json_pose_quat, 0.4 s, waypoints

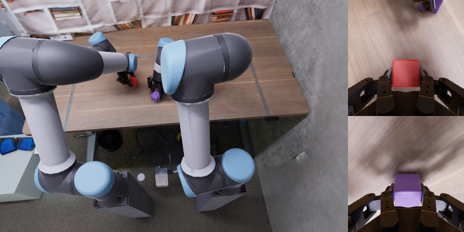R 454 34 30, -33 27 -90, -65 -76 1, 39. L 566 162 29, -17 -39 -91, -92 40 1, 39. Camera -177 -26 946, 48 -2 -88, -9 -100 -2
{"right": {"position": [0.454, 0.034, 0.030], "rotation": [0.073, -0.914, 0.340, 0.207], "gripper": 0.039}, "left": {"position": [0.566, 0.162, 0.029], "rotation": [0.183, 0.537, -0.815, 0.116], "gripper": 0.039}}

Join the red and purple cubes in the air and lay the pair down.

{"right": {"position": [0.455, 0.034, 0.055], "rotation": [0.075, -0.916, 0.340, 0.202], "gripper": 0.000}, "left": {"position": [0.565, 0.165, 0.054], "rotation": [0.160, 0.649, -0.729, 0.143], "gripper": 0.000}}
